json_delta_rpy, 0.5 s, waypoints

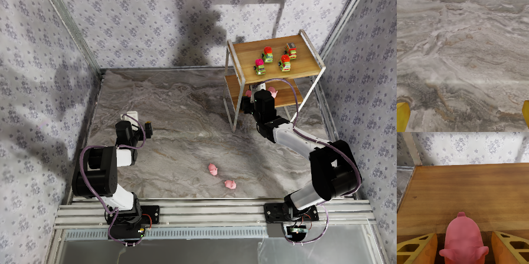R 437 -170 173, 90 11 -41, 12 -99 0, 47. L 381 325 61, 87 4 -49, 4 -100 -2, 93. Camera -149 33 951, 48 1 -88, -1 -100 -2

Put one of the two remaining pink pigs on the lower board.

{"right": {"position": {"x": -102.0, "y": -8.0, "z": 5.3}, "rotation": {"roll": -0.4, "pitch": 3.1, "yaw": 14.0}, "grip": 0.52}, "left": {"position": {"x": 0.0, "y": -0.1, "z": 0.0}, "rotation": {"roll": 0.0, "pitch": -0.1, "yaw": -0.1}}}
